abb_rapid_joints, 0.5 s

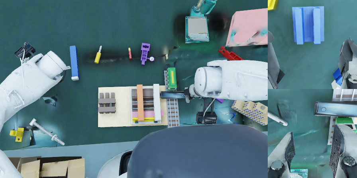R joints 39 -69 -68 -107 -103 -29 -19, 366 -202 141, 1 0 -100, 4 100 0, 40. L joints -4 -52 37 -69 -73 45 5, 546 399 100, 36 33 -87, 69 -73 0, 65. Camera 170 52 1050, 26 -2 -97, -7 -100 0
T_ROB_R: MoveAbsJ [39.3,-68.7,-67.9,-106.8,-103.2,-29.5,-18.5], vmax, fine, tool0;
T_ROB_R: g_MoveTo 40.0;
T_ROB_L: MoveAbsJ [-3.8,-52.0,37.3,-68.7,-73.3,45.3,5.2], vmax, fine, tool0;
T_ROB_L: g_MoveTo 65.3;

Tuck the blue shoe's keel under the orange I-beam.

T_ROB_R: g_MoveTo 39.5;
T_ROB_L: MoveAbsJ [-1.2,-55.1,38.5,-61.9,-72.5,42.6,2.6], vmax, fine, tool0;
T_ROB_L: g_MoveTo 65.9;
